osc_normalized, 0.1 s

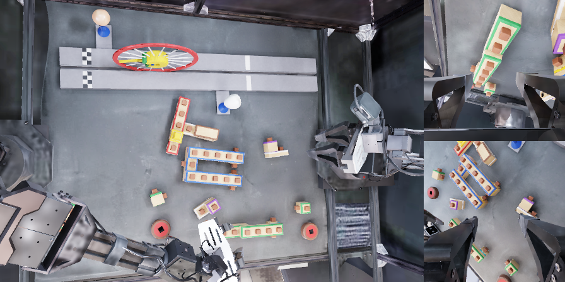R 30 -228 240, 9 56 -83, 60 -69 -40, 50. L -202 -72 103, 6 -59 -81, 94 31 -16, 51. Camera -4 197 870, 7 -27 -96, -2 -96 27

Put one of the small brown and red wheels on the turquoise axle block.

[0.000, 0.000, 0.000, 0.000, 0.000, 0.000, -0.56, 0.006, -0.111, -0.049, -0.042, -0.073, -0.109, -0.58]
